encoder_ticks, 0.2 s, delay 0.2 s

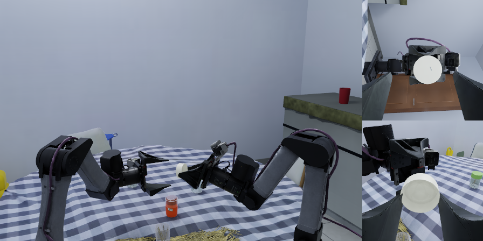R joints 46 87 27 79 -9 3, 273 -46 229, 54 79 31, 83 -56 -1, 48. L joints -30 106 52 60 48 -99, 311 16 215, 21 -98 6, 7 7 100, 87. Camera -832 165 676, 96 -17 -23, -18 -98 0
2571,3043,2357,2941,1942,2086,48,1704,3257,2637,2726,2589,926,87

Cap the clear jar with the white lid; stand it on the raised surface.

2571,3043,2357,2941,1942,2086,3,1659,3232,2642,2691,2543,932,87
